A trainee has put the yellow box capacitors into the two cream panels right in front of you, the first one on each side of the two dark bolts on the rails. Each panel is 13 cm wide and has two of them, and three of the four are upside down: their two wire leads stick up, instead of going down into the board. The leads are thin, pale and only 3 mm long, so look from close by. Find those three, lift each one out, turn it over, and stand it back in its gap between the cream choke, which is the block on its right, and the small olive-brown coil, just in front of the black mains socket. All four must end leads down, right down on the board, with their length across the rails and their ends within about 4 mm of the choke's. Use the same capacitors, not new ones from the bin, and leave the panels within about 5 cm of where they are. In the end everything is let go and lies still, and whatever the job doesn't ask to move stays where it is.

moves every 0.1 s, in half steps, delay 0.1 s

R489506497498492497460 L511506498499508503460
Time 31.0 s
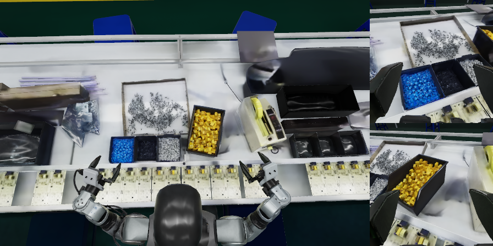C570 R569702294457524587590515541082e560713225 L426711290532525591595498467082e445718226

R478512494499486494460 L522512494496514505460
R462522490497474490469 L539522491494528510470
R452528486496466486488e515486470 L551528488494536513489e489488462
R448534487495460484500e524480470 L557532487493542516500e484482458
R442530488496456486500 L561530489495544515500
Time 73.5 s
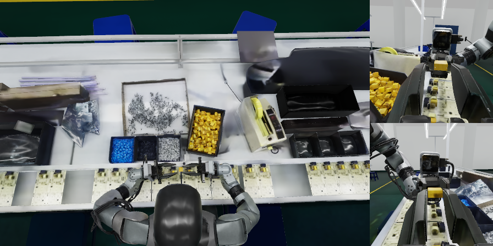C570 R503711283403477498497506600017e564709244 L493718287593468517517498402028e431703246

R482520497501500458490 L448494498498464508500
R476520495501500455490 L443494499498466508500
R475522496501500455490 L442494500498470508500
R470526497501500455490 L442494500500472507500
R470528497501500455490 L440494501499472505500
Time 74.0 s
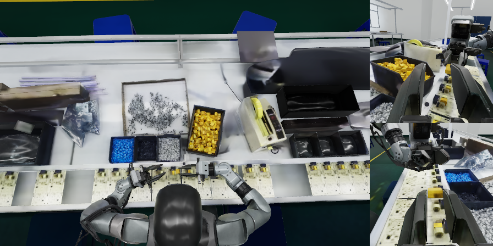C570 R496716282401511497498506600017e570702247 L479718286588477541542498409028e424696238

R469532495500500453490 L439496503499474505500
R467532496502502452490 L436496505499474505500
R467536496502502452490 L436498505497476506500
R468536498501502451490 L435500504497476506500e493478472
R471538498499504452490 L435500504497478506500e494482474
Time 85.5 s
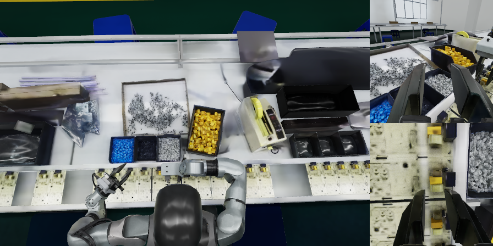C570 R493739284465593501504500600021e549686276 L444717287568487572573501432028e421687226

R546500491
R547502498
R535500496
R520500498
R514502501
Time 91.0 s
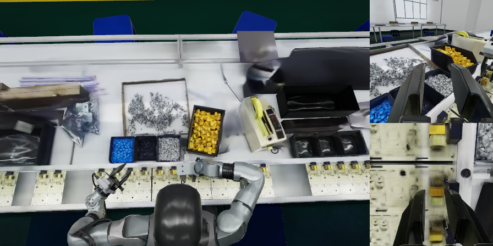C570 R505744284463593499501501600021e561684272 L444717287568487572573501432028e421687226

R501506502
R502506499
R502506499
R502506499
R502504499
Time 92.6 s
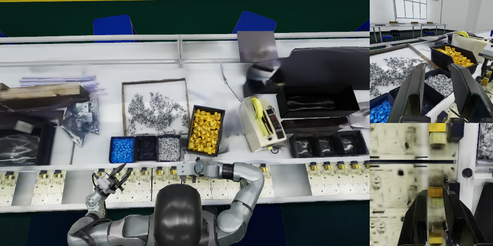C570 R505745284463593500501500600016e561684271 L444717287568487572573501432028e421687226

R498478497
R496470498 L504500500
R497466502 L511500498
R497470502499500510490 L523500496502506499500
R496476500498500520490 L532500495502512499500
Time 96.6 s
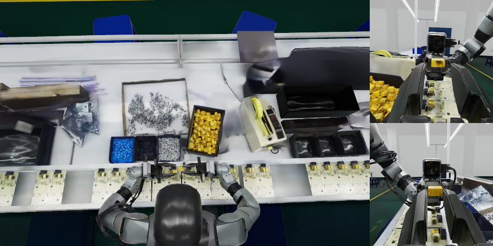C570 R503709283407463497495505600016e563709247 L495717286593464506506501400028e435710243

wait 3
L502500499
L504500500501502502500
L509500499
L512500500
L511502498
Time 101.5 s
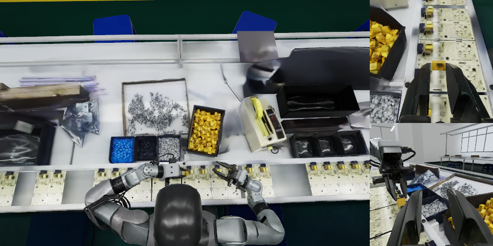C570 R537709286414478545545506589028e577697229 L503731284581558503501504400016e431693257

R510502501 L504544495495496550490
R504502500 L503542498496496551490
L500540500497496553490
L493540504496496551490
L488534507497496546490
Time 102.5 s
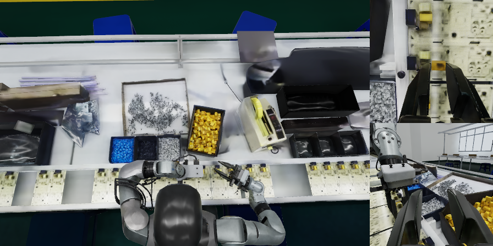C570 R538709286414479547546505588028e577697229 L506741283537593501500501400016e455694275

L495508515501498506490e498468513
L502508508
L504506502
L503498505
L503496505
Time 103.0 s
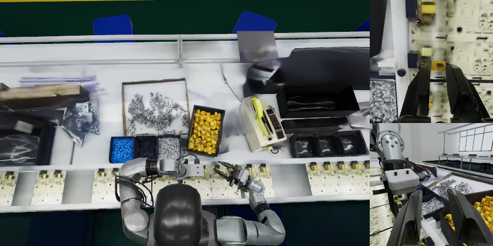C570 R538709286414479547547505588028e577697229 L505743284534594501500501400016e456692277

L502494508
L502494508
L501494506
L502498503
L502498503
L502498503
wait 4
L500500500
L499502503502498499490
L499504503
L499506503
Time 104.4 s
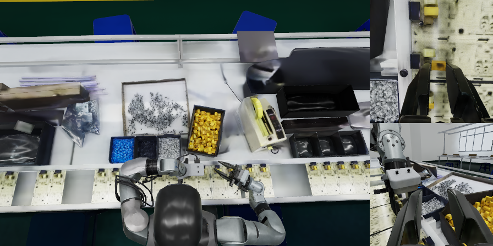C570 R538709286414479547547505588028e577696229 L505742285535594502501502400016e456691277

L498506501e498488504
L497506499e498488504
L495506496
L496506493
L496504498
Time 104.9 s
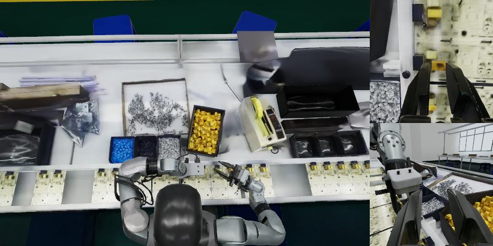C570 R538709286414479547547505588028e577696229 L506742286536593503501503400016e456690277

L496504498
L496504498
hold
hold
hold
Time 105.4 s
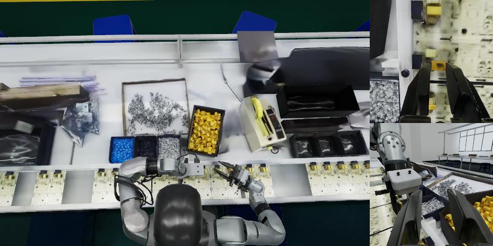C570 R538709286414479547547505588028e577696229 L505743286535594503502502400016e455690277

hold
L501502502
L502506503
L500508504
L501508506
L503508505
L504508507
L503508505
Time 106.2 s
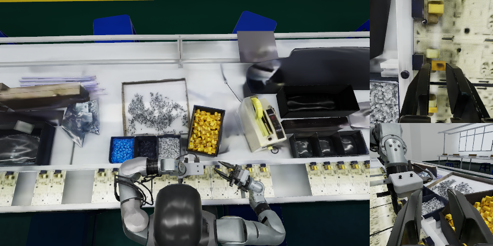C570 R538709286414479547547505588028e577696229 L505745286535594502502502400016e456690277

L503508505
L501508506
L501506506
L501506506
L501506506
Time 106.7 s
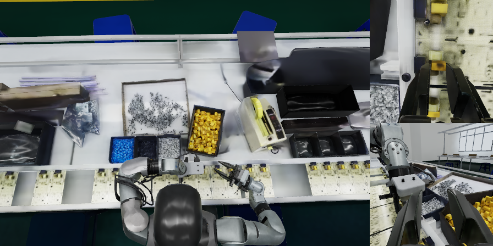C570 R538709286414479547547505588028e577696229 L505746287535594502502502400016e456691277

L501504506
L501502506
L500502504
L502502503
L501504502
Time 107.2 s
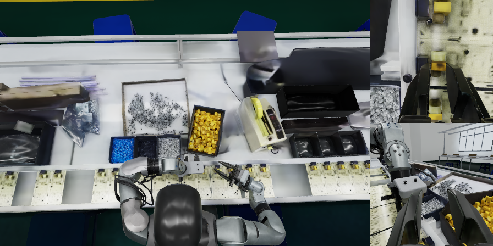C570 R538709286414479547547505588028e577696229 L505747288535594502502502400016e456691277

L501506502
L502504499
hold
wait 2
L502502499500502500514
L500502500500502500506
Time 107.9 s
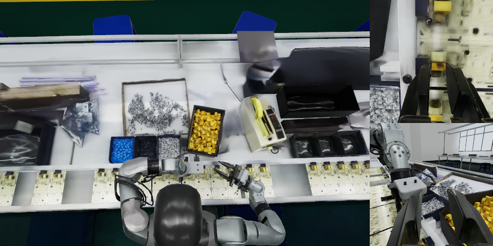C570 R538709286414479547547505588028e577696229 L505748288535594502502502400018e456691277

hold
L500500504
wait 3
L500496500
L502492499
L501484497
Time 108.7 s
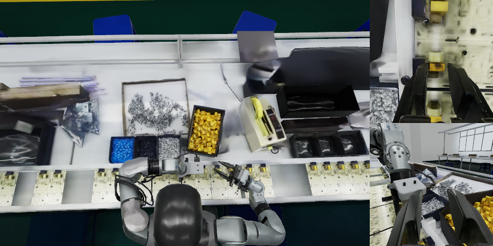C570 R538709286414479547547505588028e577696229 L506748287535594502501502400022e455691277

L501478497
L496460498499500491515
L489448497498500485515
L472436496498502478508
L463430489498504473500
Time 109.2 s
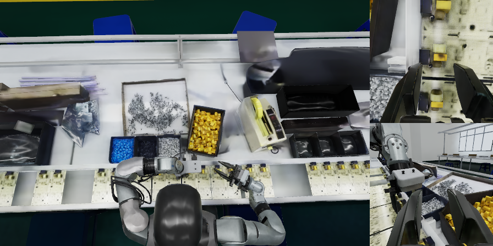C570 R538709286414479547547505588028e577696229 L501741288540592503503502400036e450687275

L462440487499506475500
L470452485499506479500
L484470489501506486500
L491480493501504490500
L497486495500504493500
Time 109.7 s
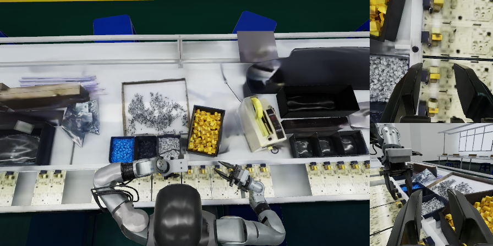C570 R538709286414479547547505588028e577696229 L494733287551586503503502400036e437682269

L496490498
L501492497
L502494496
L501496497
L502496499
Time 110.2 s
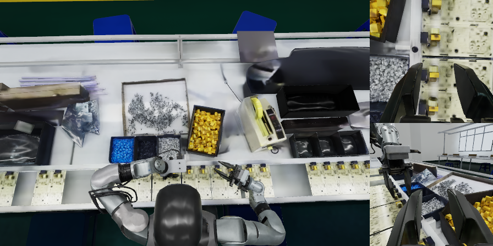C570 R538709286414479547547505588028e577696229 L493732287552586503502502400036e435681268

hold
hold
hold
hold
hold
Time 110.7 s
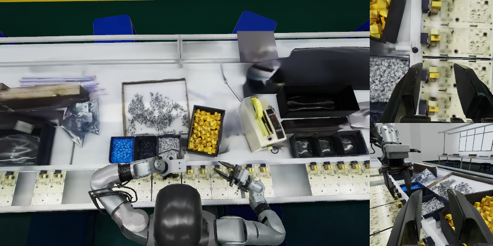C570 R538709286414479547547505588028e577696229 L493732287552585503502502400036e435681268

hold
hold
hold
hold
hold
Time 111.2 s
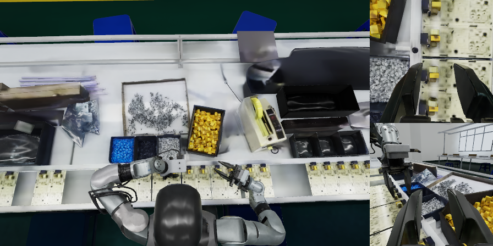C570 R538709286414479547547505588028e577696229 L493732287552585503502502400036e435681268

hold
hold
hold
hold
hold
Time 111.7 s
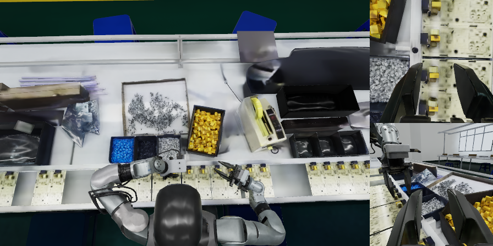C570 R538709286414479547547505588028e577696229 L493732287552585503502502400036e435681268

done
